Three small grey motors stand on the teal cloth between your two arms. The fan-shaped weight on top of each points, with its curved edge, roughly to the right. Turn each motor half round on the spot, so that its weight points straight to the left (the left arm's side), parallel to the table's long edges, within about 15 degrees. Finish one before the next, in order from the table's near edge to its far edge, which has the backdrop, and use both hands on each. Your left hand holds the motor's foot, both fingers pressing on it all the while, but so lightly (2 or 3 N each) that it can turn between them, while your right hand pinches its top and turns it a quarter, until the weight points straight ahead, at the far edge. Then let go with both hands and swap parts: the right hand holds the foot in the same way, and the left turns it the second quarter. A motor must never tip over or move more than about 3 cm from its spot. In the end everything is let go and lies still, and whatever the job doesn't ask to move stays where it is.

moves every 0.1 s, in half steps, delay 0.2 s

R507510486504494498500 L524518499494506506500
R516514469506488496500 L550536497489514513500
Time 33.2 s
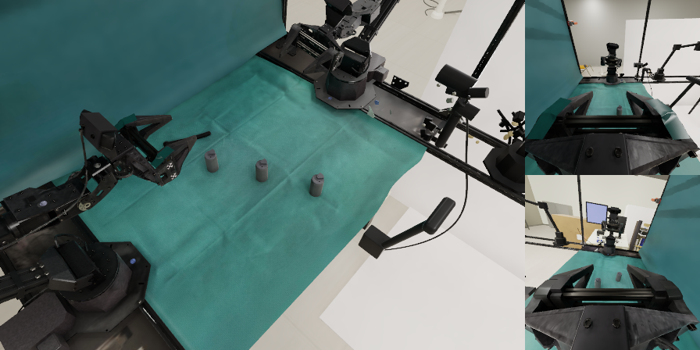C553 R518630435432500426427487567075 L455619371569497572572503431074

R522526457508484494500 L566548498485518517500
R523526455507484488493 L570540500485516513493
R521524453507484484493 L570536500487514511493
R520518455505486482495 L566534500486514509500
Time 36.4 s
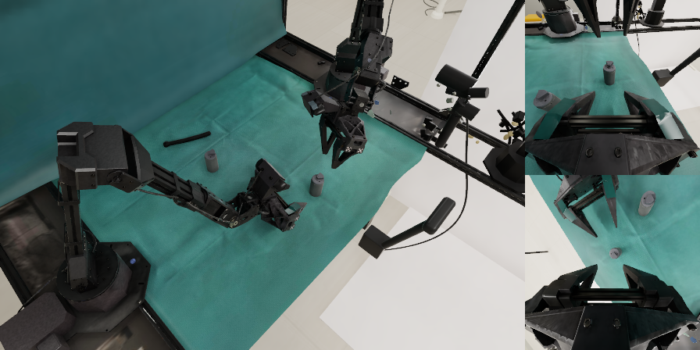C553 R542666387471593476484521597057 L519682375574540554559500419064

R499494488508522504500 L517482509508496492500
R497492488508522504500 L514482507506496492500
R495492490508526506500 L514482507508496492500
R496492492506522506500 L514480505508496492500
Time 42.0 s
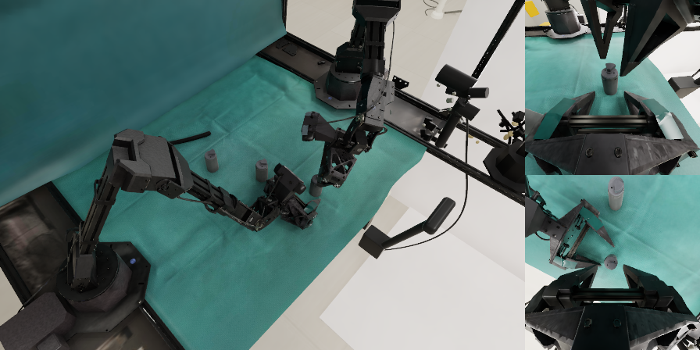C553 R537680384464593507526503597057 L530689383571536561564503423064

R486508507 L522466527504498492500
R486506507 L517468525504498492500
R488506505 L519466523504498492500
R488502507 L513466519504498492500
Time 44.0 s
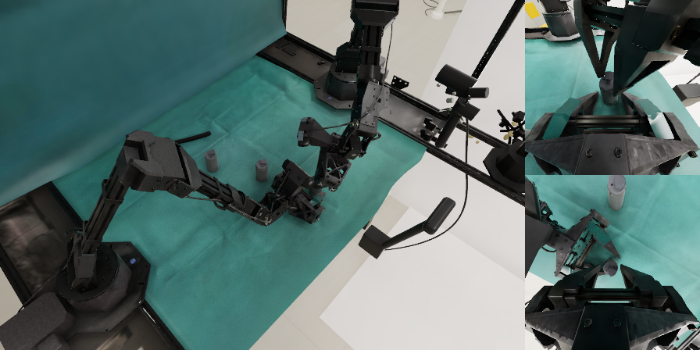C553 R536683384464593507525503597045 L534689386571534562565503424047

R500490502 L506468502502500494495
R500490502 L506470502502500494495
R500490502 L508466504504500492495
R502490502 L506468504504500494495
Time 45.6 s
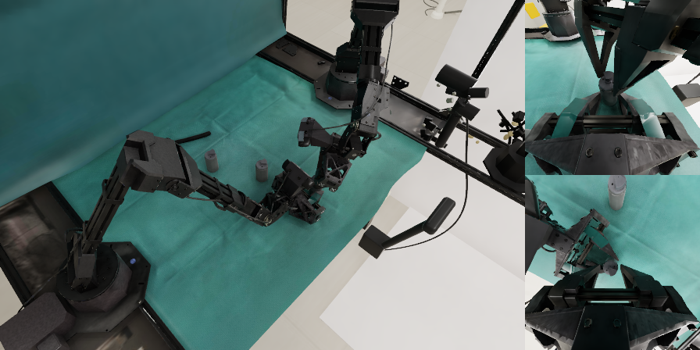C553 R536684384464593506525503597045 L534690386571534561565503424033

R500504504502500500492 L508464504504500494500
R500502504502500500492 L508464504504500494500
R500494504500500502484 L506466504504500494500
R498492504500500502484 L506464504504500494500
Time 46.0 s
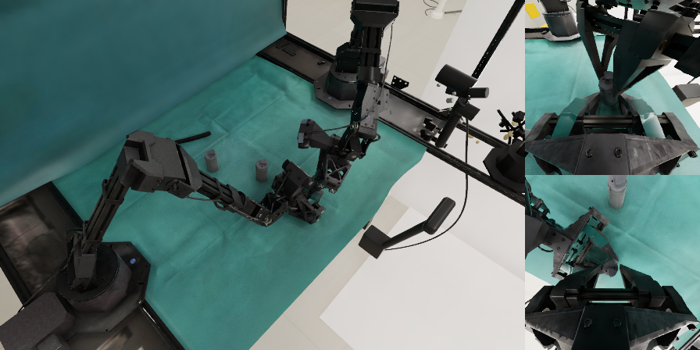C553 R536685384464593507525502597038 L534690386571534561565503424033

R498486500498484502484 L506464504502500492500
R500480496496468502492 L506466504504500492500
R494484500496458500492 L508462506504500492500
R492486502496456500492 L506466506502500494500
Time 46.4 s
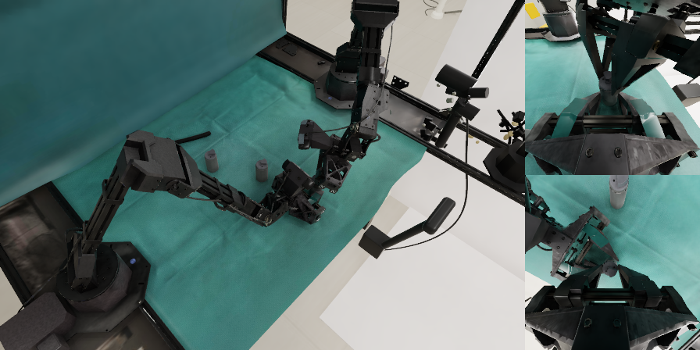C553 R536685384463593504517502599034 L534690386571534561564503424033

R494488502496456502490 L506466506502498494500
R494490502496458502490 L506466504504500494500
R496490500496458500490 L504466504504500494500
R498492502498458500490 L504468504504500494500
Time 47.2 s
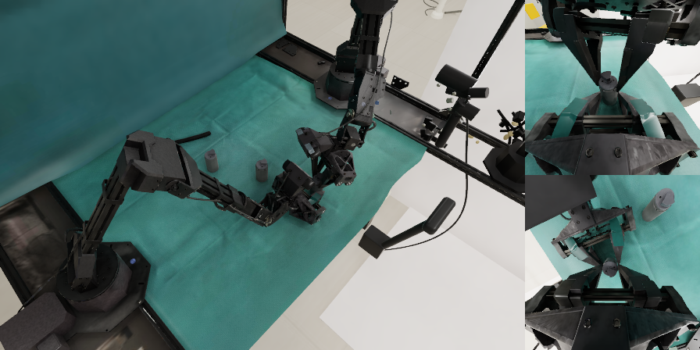C553 R537685385467593484462503593034 L534689386571534561564503423034

R496492502496458500490 L506464504504500494500
R496490502496460500490 L506466504504500494500
R498492500496458500490 L506466504504500494500
R500492500496458500490 L504468504504500494500
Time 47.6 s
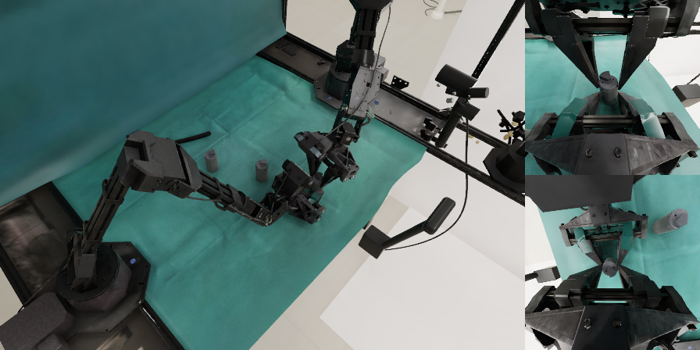C553 R537685386473593476438502579034 L534690386571534562565503424034

R498492500496460500490 L506466504504500494500
R500492502498460500490 L506468504504500494500
R500492502498460498490 L506468504504500494500
R498492504498460498490 L504466504502500494500
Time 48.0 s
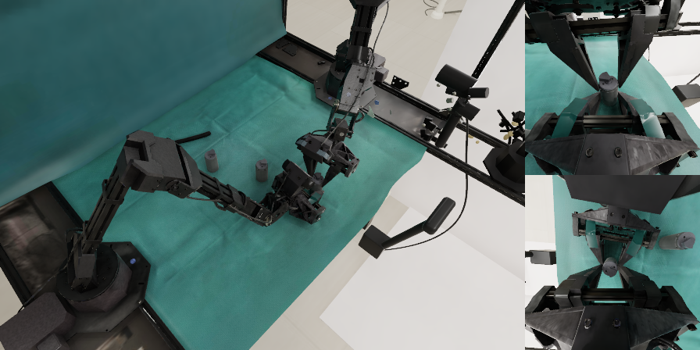C553 R537685386480593469419502559034 L534689386571534562565503424033

R498492504498460498490 L506466504504500494500
R500492502498460498490 L506466502504500494500
R498492502498460498490 L504468502502500494500
R500494498498462498490 L506466502502500494500
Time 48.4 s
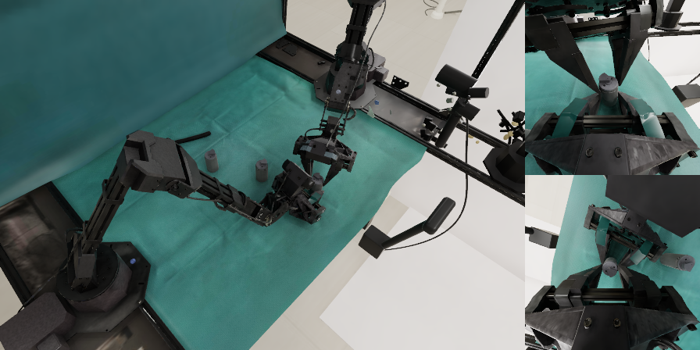C553 R537685387489593465406502534034 L534689386571534562565503424033

R500496500498462498490 L506466504504500494500
R498498500498462498490 L506468502504502494500
R498498500500460498490 L506466502504500494500
R498498500500460496490 L504468506504500494500
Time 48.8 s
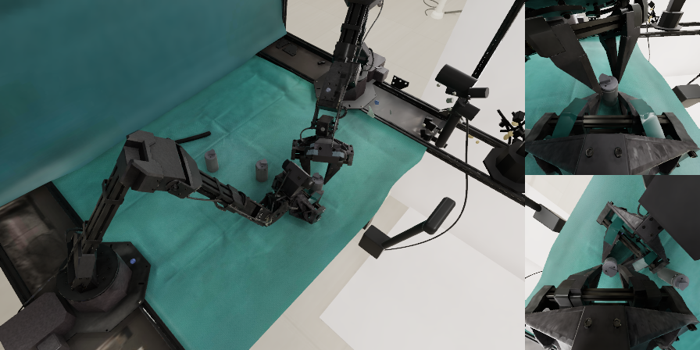C553 R537685387499593463400502508034 L534689386571534562565503424033

R496496500498476498490 L504466506502500494500
R498498500500492498490 L506468502502500494500
R496498500 L506468502502500494500
R496496498 L506466502502500494500
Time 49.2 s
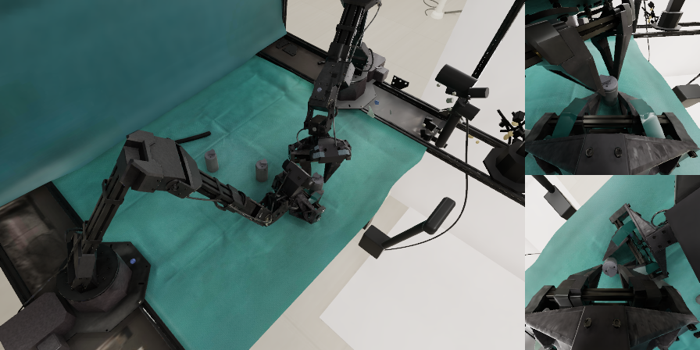C553 R536685388506593464401503490034 L534689386571534562565503424033

R496496498 L506466504502500494500
R498496500 L506468502502500494500
R496496498 L506466502504500494500
L506466504504500494500
L504470502502500494500
R496496498 L504466504504500494500
R496496500 L504466504502500494500
R496498500 L506466502502500494500
R498496498 L506466502504500494500
L508466502504500494500
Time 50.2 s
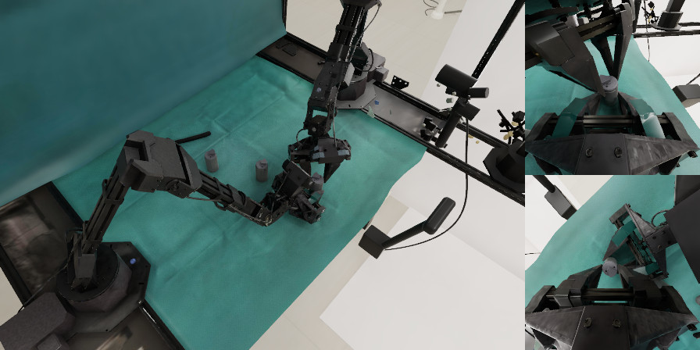C553 R536685388506593465401503490034 L534689386571534562565503424033

R496496500 L508466502504500494500
L504468504502500494500
R496496500 L506466504504500494500
R496498500 L506466504504500494500
R496496498498502500514 L506466504502500494521
R494496498498502500513 L504466504502500494521
R496496500498502500509 L506466504504500494512
L506464504504500494500
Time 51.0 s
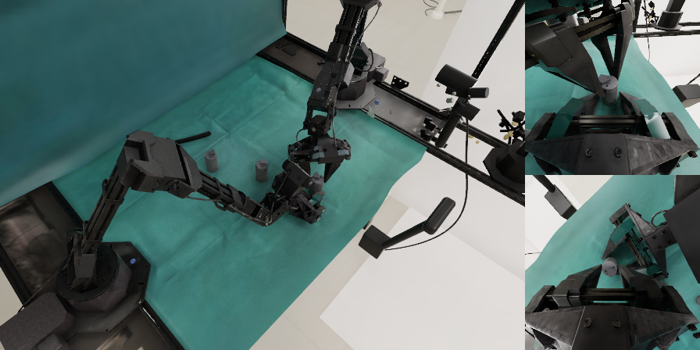C553 R536685388506593465401503490045 L534690386571534561565503424052

R500480506490508501506 L487454487502502496500
R501464516482514503506 L466450470
R505454520472522506509 L462438466502504498500
R507454522468528506506 L468434466504504496500
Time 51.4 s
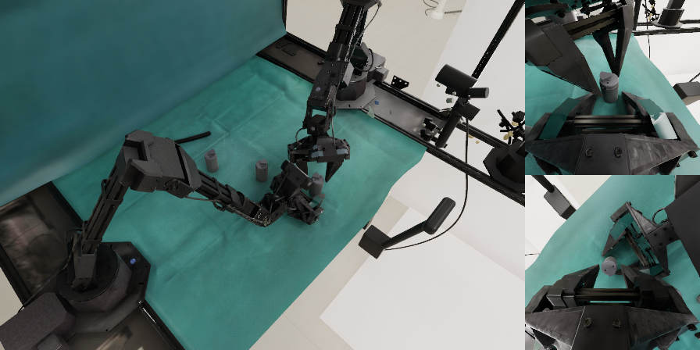C553 R536684389505592461400502492051 L531690384570537561564504424053

R513466525468532504506 L467438476500506494500
R519470525466530506500 L463438482500508494500
R526478529466530504500 L461438480496510496500
R530482528466528504500 L459432482496512494500
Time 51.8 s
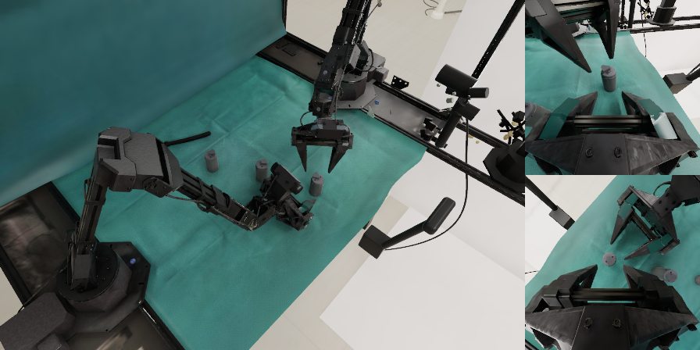C553 R537679393493583445401499511059 L525685378573538557561504421053

R532492530466528504500 L455430482496514494500
R532500530466528504500 L453430479496514494500
R534514532466526504500 L447426481496514496500
R530518528466528504500 L445424479498516496500
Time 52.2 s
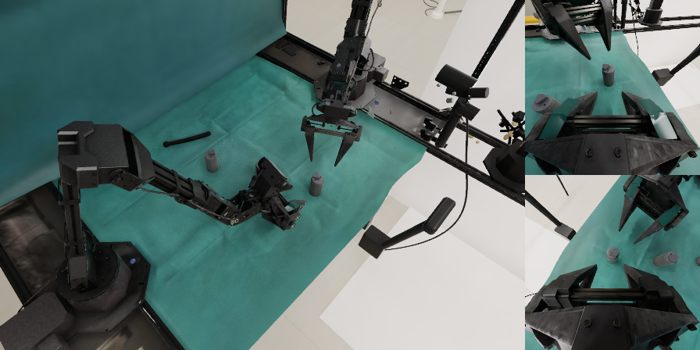C553 R542678398481570432404501528059 L517678374577541549554500416053

R523528521468528508500 L441424481500514498500
R517534513474524509500 L441432485502512500500
R511532509482518507500 L457444488502510498500
R502530504483518511500 L464452494504508500500
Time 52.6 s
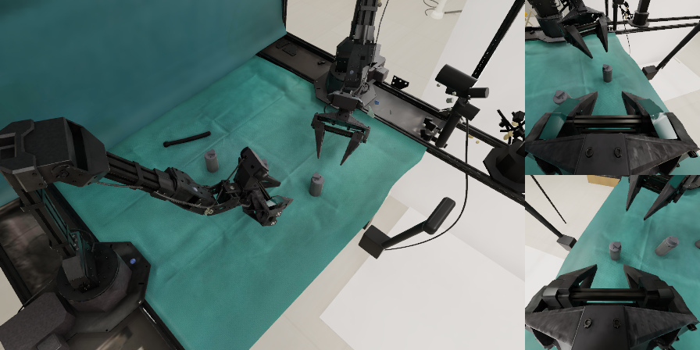C553 R547682400466555424410505543059 L508669370581543540546498411053

R496532500483518513500 L468456496506506502500
R500530500485516513500 L472460498506506502500
R498522498487512513500 L482466503504504500500
R496518494487510513500 L490472509504502500500
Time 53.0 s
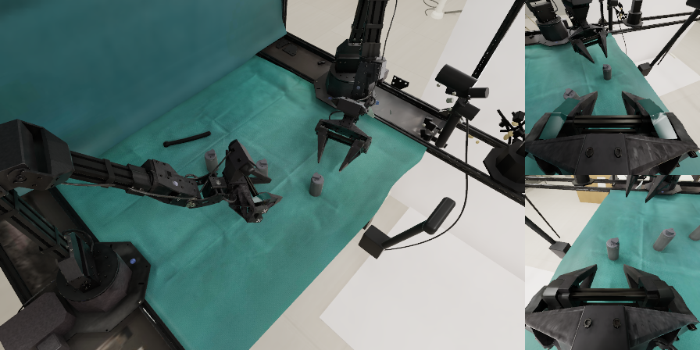C553 R546687399454544423415504553059 L503664368581545536541500409053

R495512490487508511500 L495474510504502500500
R495508490487508511500 L501470512
R498504492490506507500 L503470514506500496500
R502500496494502504500 L504472506506500496500
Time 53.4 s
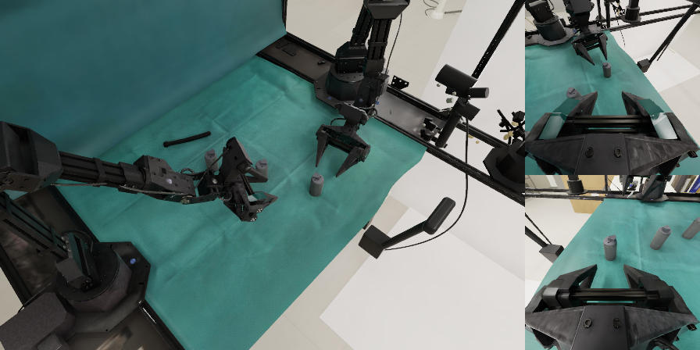C553 R544690398447536423418502558059 L501664369581548534539501408053

R504498498 L504476500504500496500
R506500500 L504474500504502494500
R506500502 L504474500504502494500
R506498500 L504472500504500494500
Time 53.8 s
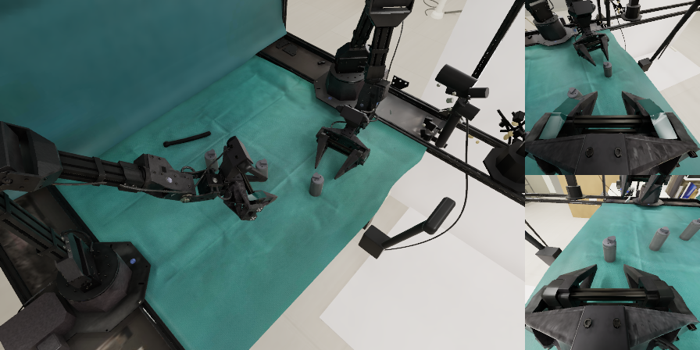C553 R544691397445533423419501559059 L501664369580549534538502408053

R504496500 L504474502504500494500
R506498502 L504474502504500494500
R506496500 L504474504504500494500
R506496498 L504474502502500494500
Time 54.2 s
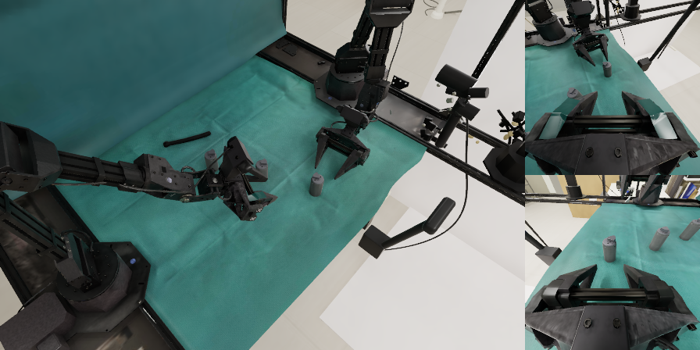C553 R544691397445533423419501559059 L501664369580549534538503408053

R506498502 L504476500502500494500
R506496500 L504474502504500494500
R504496500 L504474504504500492500
R506498502 L504472504504498492500
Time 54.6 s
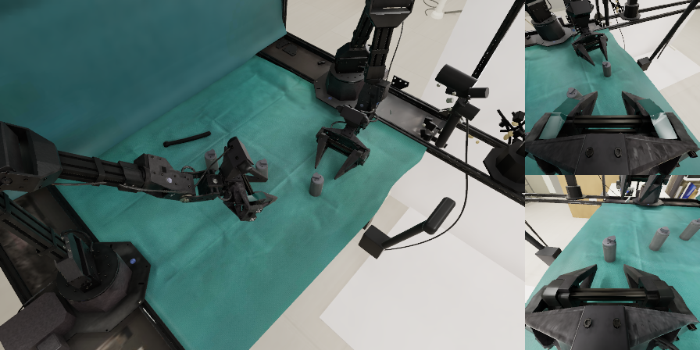C553 R544691397445533423419501559059 L501664369580549534538503407053

R504496500 L502476504504498494500
R506496500 L502478500
R504498500 L504476502504500494500
R506496500 L502478502
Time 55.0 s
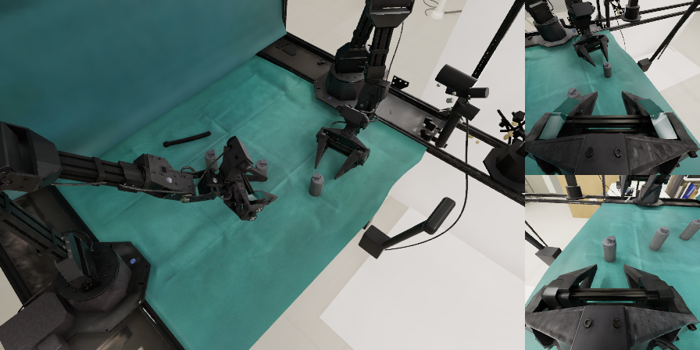C553 R544691397445533423419501559059 L502664369580548535538503408053

R506498502 L502480500
R506498502 L502478500
R506496500 L502476502504500494500
R506498500 L502476502
R506496500 L502478500
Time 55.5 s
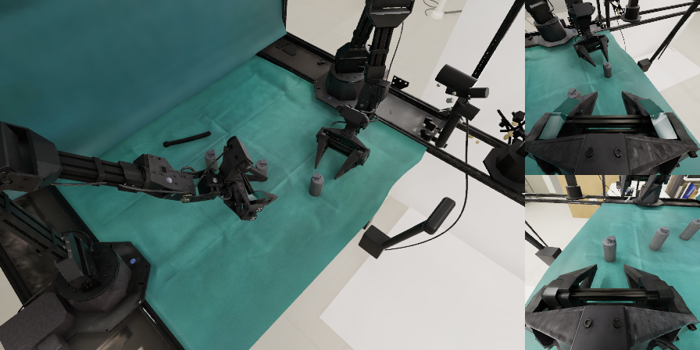C553 R544691397445533423419501559059 L502663369581548535538503408053

R506498500 L504476500
R506498500 L502478500
R504498502 L502478500
L502478500
L502478502
L502476502
L502478502
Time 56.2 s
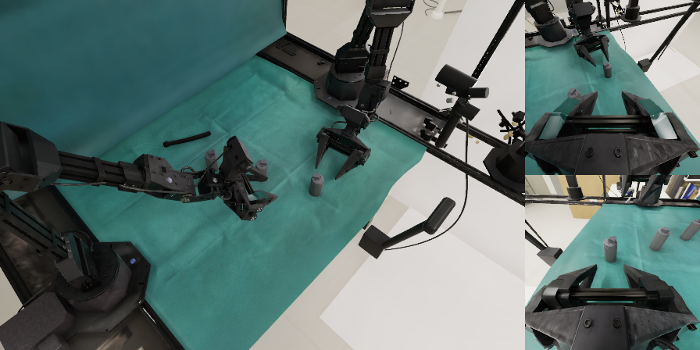C553 R545690397445533423419502558059 L502663369581548535538503408053

L502476502502500494500
L502478500
L504478500
L502476502502500494500
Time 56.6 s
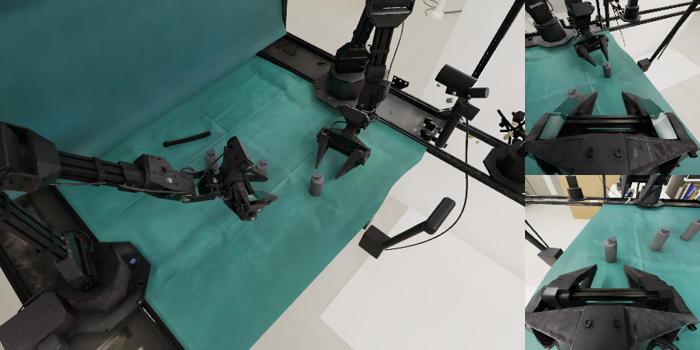C553 R545690397445533423419502558059 L502663369581548534538503407053

L502476502502500494500
L502474504504498494500
L502476504504498494500
L502478504
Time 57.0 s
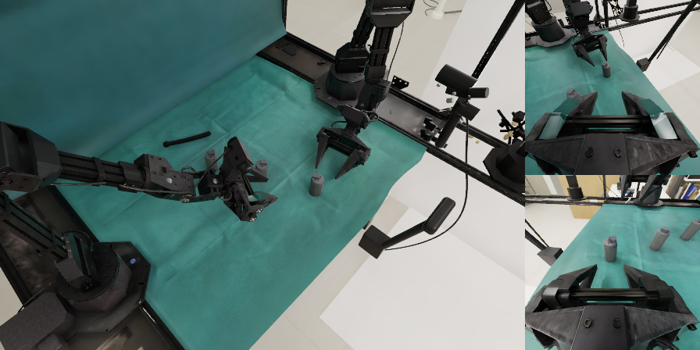C553 R545690397445533423419502558059 L502663368581548534537503407053

L502478502
L502476502504500494500
L527472519504500506500
L550468535507498516500
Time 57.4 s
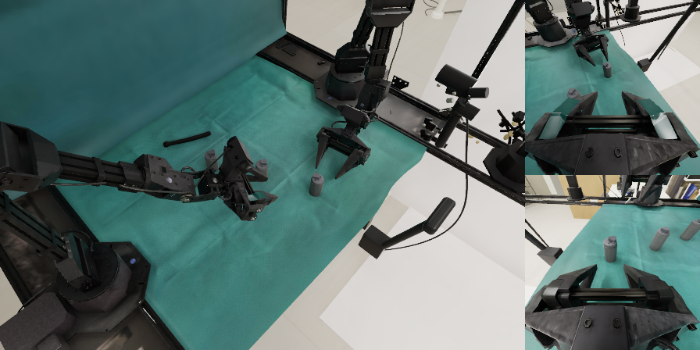C553 R545690397445533423419502558059 L502663369581548535538503408053

L562468543509496522500
L567470544505498526500
L569474546502498530500
L554474537499498522500
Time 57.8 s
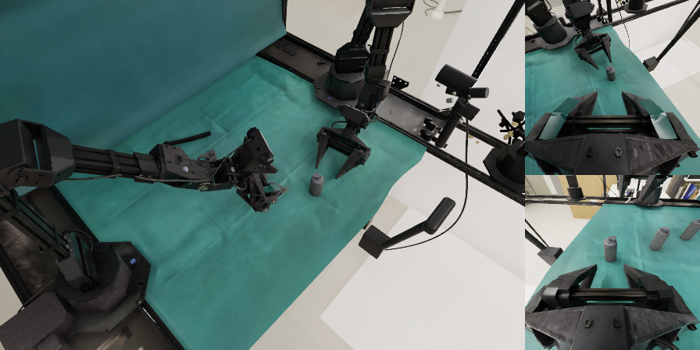C553 R545690397445533423419502558059 L511662375572558537538512408053

L554474535495500524500
L558476539492502529500
L556482539486506533500
L552488529482508533500
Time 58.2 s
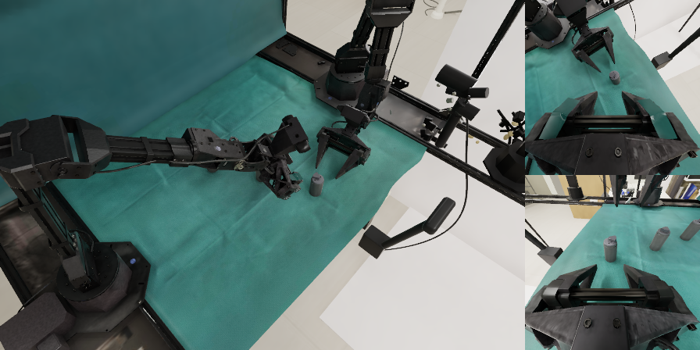C553 R545690397445533423419502558059 L521662382558573535534517408053

L542490526482510529500
L529492524481510523500
L519484519487508513500
L513482515488506509500
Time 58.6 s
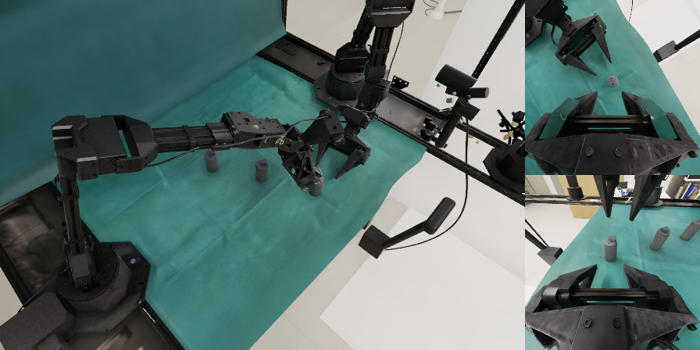C553 R545691397445533423419502558059 L530667385542589521523512403053

L513480513490508507500
L509482512490508507500
L509480514492506504500
L509470514494504500500
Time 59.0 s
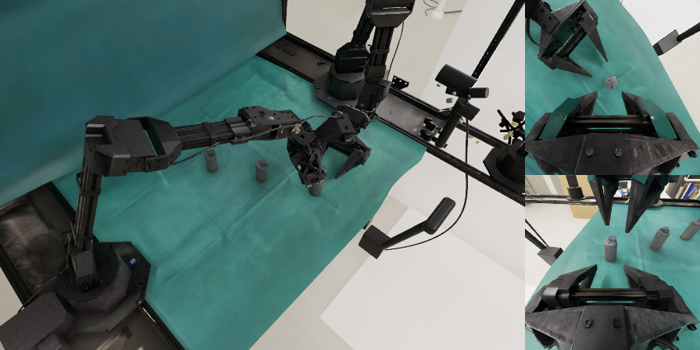C553 R545691397445533423419502558059 L532671386533594511517505402053

L507466514
L503462512502498494500
L502464504504500494500
L502466500504500494500
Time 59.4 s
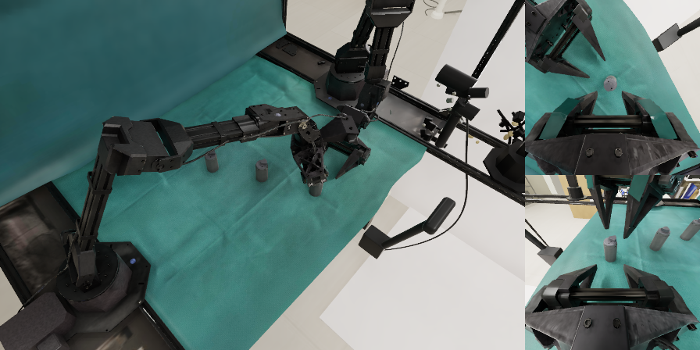C553 R545691397445533423419502558059 L533672387530595506514502401053

L502466500
L502466498
L502466498
L504464500504500494500
L504462502504500494500
L504464502504500494500
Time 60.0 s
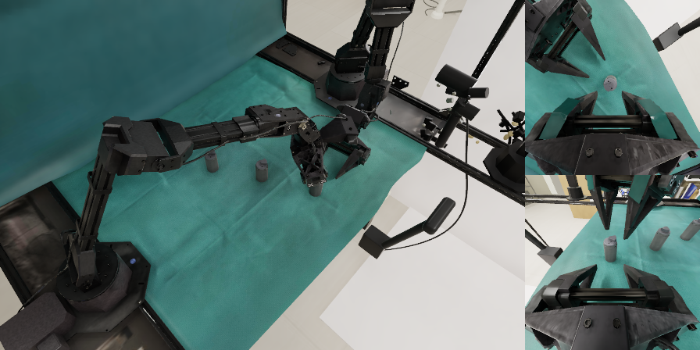C553 R545691397445533423419502558059 L532673387529595506514502401053

L502464502504500494500
L504462502502498494500
L504462502504498494500
L506460502504500494500
L506464502504500494500
L506464502504500492500
L506460504504498492500
L506462504504498492500
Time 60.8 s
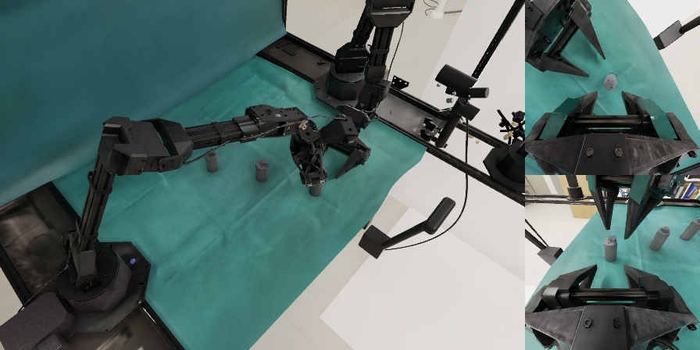C553 R545691397445533423419502558059 L532673387529596506514502401053

L506464500504500494500
L506462502504500494500
L484426497507492482500
L459392490510486471500
L445384477510484469500
L436402470509486475500
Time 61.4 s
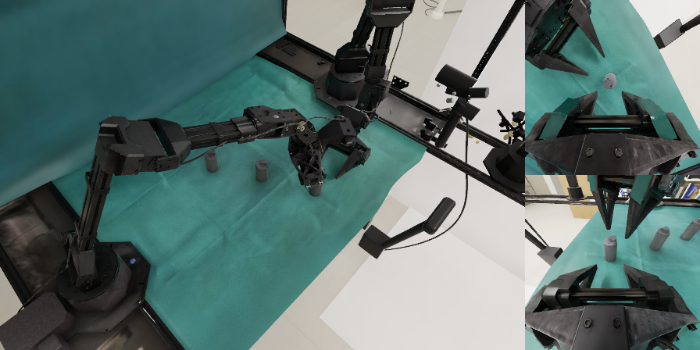C553 R545691397445533423419502558059 L529670385532594508517503401053

L434424466507488480500
L434436460507490482500
L431448456505492482500
L431454456505492484500
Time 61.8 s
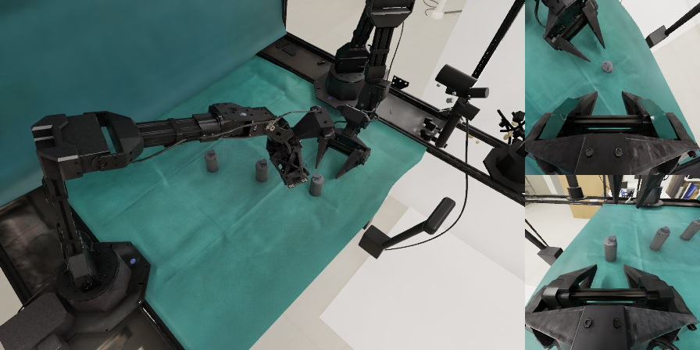C553 R545691397445533423419502558059 L517661379540591514524504403053

L456460470503494486500
L456468468505494486500
L446474465505492484500
L440474459505492484500
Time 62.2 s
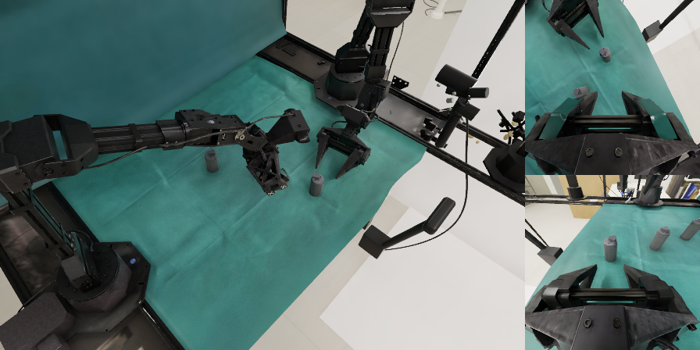C553 R545691397445533423419502558059 L507659373544588516528504404053

L456478472503494488500
L463484478503494486500
L469490480503492484500
L471492480503492484500
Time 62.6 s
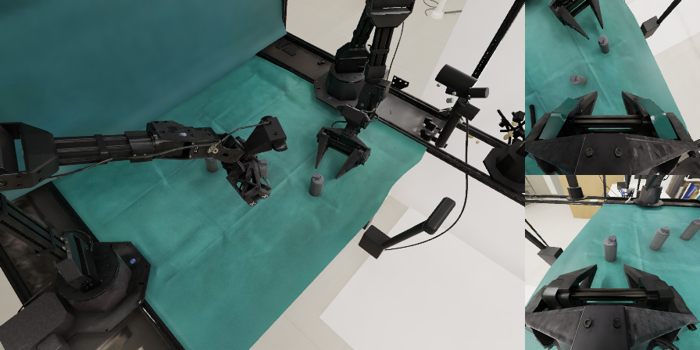C553 R545691397445533423419502558059 L498658367548586519531504405053

L475492481503494486500
L479490485503494488500
L483492489501494490500
L485488491503496490500
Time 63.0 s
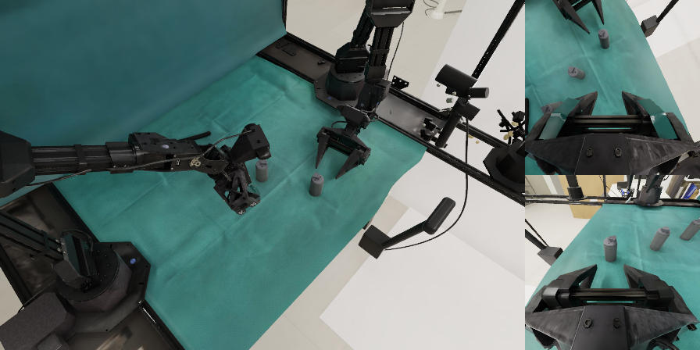C553 R545691397445533423419502558059 L493660364552583521535502406053

L487490491502496492500
L492490492502496492500
L496486496502498494500
L500484500502498494500
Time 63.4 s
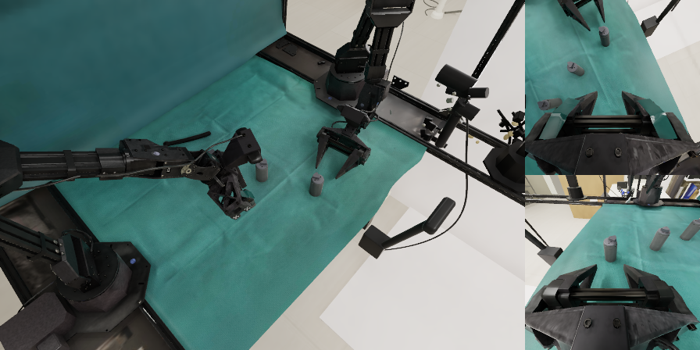C553 R545691397445533423419502558059 L490661363553581523537502407053

L500490500502500498500
L498496500
L498494500
L500494500
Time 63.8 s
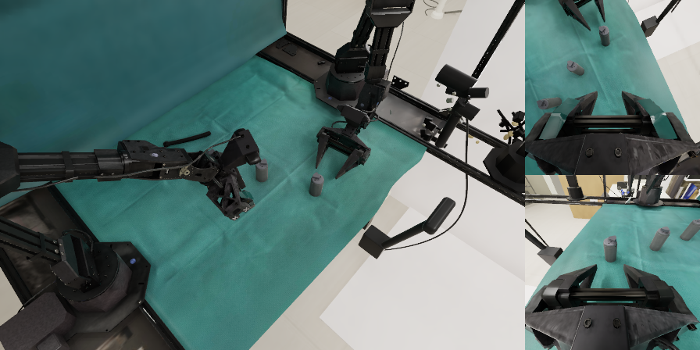C553 R545690397445533423419502558059 L490661363553581523537502407053

L500492502
L500492502
L500494500
L500492500
L500490500
L500492500
L500494500
L500492500
L500492500
L500490500
L500492500
L500490500
L500492500
L525490515500502502500
L552486531498504506500
L568478542500504504500
